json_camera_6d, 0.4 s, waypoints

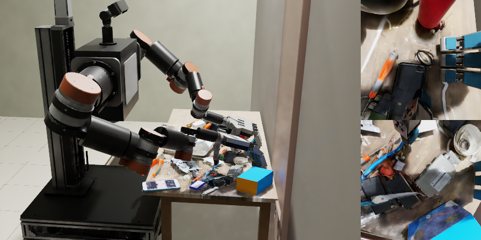R 215 198 1883, -23 95 22, -95 -27 16, 141, tips -101 -35 149, -164 -200 127, -135 -219 124, -105 -237 123. L 291 158 2038, -20 89 41, 88 -2 47, 36, tips -102 65 136, -98 114 134, -72 129 132, -42 139 125. Camera 864, 0 -94 -34
{"right": {"position": [0.215, 0.198, 1.883], "rotation": [-0.208, 0.176, -0.962, -0.950, -0.269, 0.156], "gripper": 0.141, "thumb": [-0.101, -0.035, 0.149], "index": [-0.164, -0.200, 0.127], "middle": [-0.135, -0.219, 0.124], "ring": [-0.105, -0.237, 0.123]}, "left": {"position": [0.291, 0.158, 2.038], "rotation": [-0.425, -0.454, 0.783, 0.883, -0.017, 0.469], "gripper": 0.036, "thumb": [-0.102, 0.065, 0.136], "index": [-0.098, 0.114, 0.134], "middle": [-0.072, 0.129, 0.132], "ring": [-0.042, 0.139, 0.125]}}

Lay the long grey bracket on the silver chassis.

{"right": {"position": [0.213, 0.197, 1.881], "rotation": [-0.208, 0.175, -0.962, -0.950, -0.268, 0.157], "gripper": 0.142, "thumb": [-0.101, -0.035, 0.149], "index": [-0.164, -0.200, 0.127], "middle": [-0.135, -0.220, 0.124], "ring": [-0.105, -0.237, 0.123]}, "left": {"position": [0.291, 0.158, 2.038], "rotation": [-0.425, -0.454, 0.783, 0.883, -0.017, 0.469], "gripper": 0.040, "thumb": [-0.102, 0.065, 0.136], "index": [-0.098, 0.114, 0.134], "middle": [-0.071, 0.129, 0.132], "ring": [-0.042, 0.139, 0.125]}}
